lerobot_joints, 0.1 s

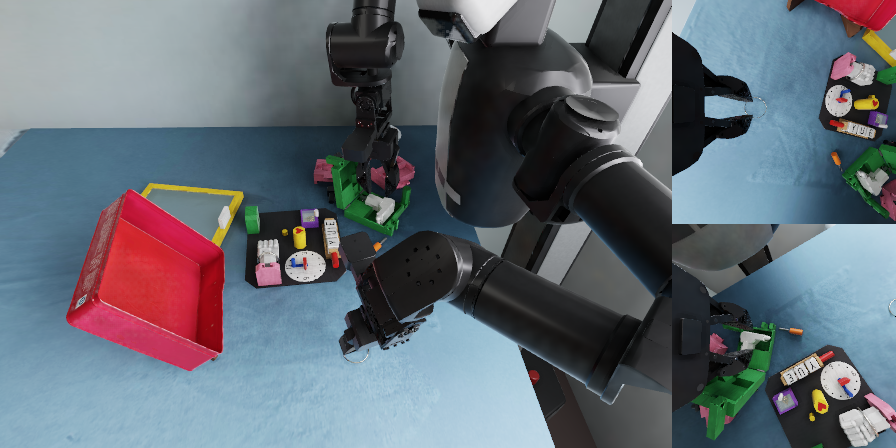R joints -153 -1 137 -133 -149 33 -3, 207 -66 107, -10 -4 -99, 91 -41 -7, 37. L joints 78 77 65 -148 35 55 -42, 268 298 42, 12 -32 -94, -94 -35 0, 24. Camera 315 703 724, -1 -73 -68, -100 1 0
{"right_j1.pos": -152.5, "right_j2.pos": -1.2, "right_j3.pos": 137.4, "right_j4.pos": -132.7, "right_j5.pos": -149.2, "right_j6.pos": 33.3, "right_j7.pos": -2.9, "right_grip.pos": 40, "left_j1.pos": 77.8, "left_j2.pos": 76.7, "left_j3.pos": 65.1, "left_j4.pos": -147.6, "left_j5.pos": 34.7, "left_j6.pos": 55.4, "left_j7.pos": -41.6, "left_grip.pos": 26}

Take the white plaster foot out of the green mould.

{"right_j1.pos": -148.5, "right_j2.pos": -1.0, "right_j3.pos": 135.3, "right_j4.pos": -130.7, "right_j5.pos": -153.9, "right_j6.pos": 35.4, "right_j7.pos": -10.1, "right_grip.pos": 41, "left_j1.pos": 77.8, "left_j2.pos": 76.7, "left_j3.pos": 65.1, "left_j4.pos": -147.6, "left_j5.pos": 34.7, "left_j6.pos": 55.4, "left_j7.pos": -41.6, "left_grip.pos": 26}
